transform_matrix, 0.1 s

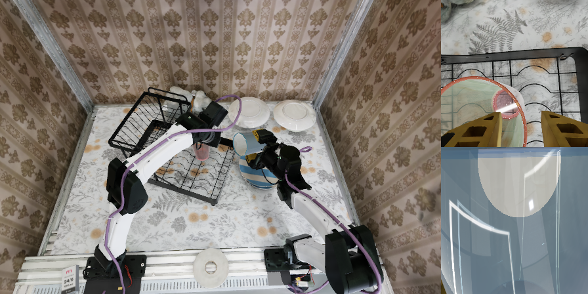R 356 -176 217, 85 50 -17, -32 22 -92, 77. L 417 -26 174, 52 -11 -84, -36 -93 -10, 30. Camera -136 -34 924, 56 -3 -83, -4 -100 1
right matrix: 0.426 -0.317 0.847 0.356 -0.835 0.222 0.503 -0.176 -0.347 -0.922 -0.170 0.217; gripper: 0.077
left matrix: 0.771 -0.361 0.525 0.417 -0.359 -0.927 -0.110 -0.026 0.526 -0.104 -0.844 0.174; gripper: 0.030

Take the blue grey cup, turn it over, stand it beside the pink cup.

right gripper: 0.035
left matrix: 0.783 -0.343 0.519 0.386 -0.354 -0.932 -0.083 -0.012 0.512 -0.119 -0.851 0.201
